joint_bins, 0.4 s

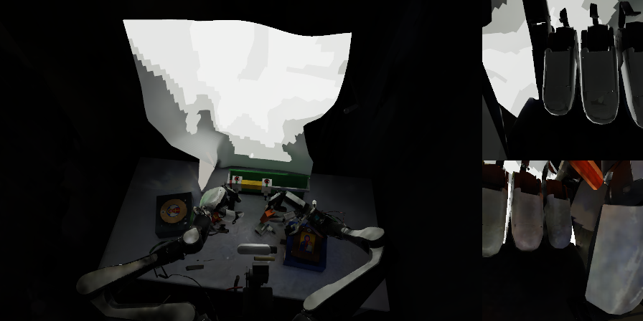R joints -52 -64 74 -14 73 25, 367 -77 236, -45 77 46, -89 -42 -17, 19, tips 44 94 67, 47 49 74, 26 76 7, 41 75 -8, 54 72 -21. L joints 2 -37 22 83 45 -65, 369 34 302, 12 -98 -14, 99 12 1, 37, tips 45 -101 68, 44 -39 72, 25 -71 7, 30 -78 -18, 50 -69 -22. Camera -93 22 1288, 56 0 -83, -2 -100 -2

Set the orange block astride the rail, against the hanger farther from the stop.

110 132 116 161 142 153 0 128 128 128 128 128 128 128 128 128 128 128 128 128 128 128 179 74 122 192 206 23 92 128 128 128 128 128 128 128 128 128 128 128 128 128 128 128
